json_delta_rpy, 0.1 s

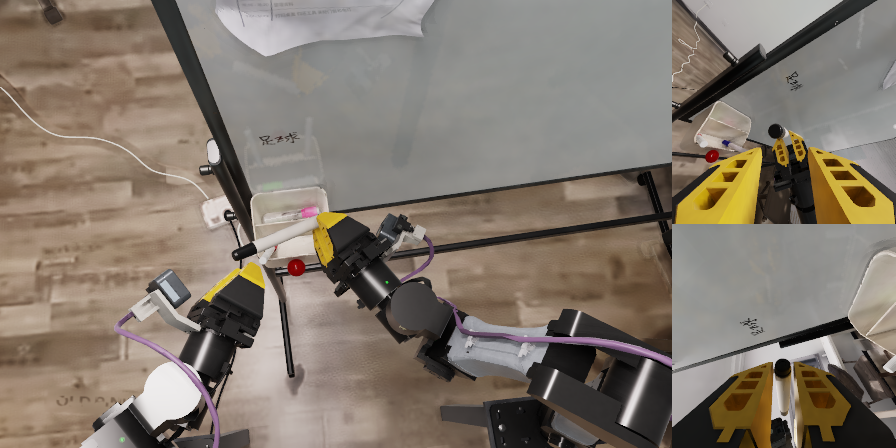R 300 13 1122, 83 55 2, -16 29 -94, 16. L 230 122 1170, 88 -45 -14, -9 -47 88, 41. Camera 61 23 1914, 29 -3 -96, -11 -99 0

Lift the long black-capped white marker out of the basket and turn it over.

{"right": {"position": {"x": 0.1, "y": -0.5, "z": -0.9}, "rotation": {"roll": -0.2, "pitch": 0.0, "yaw": -0.1}, "grip": 0.00}, "left": {"position": {"x": 0.2, "y": 0.3, "z": 0.4}, "rotation": {"roll": -0.1, "pitch": -0.1, "yaw": 0.1}, "grip": 0.43}}
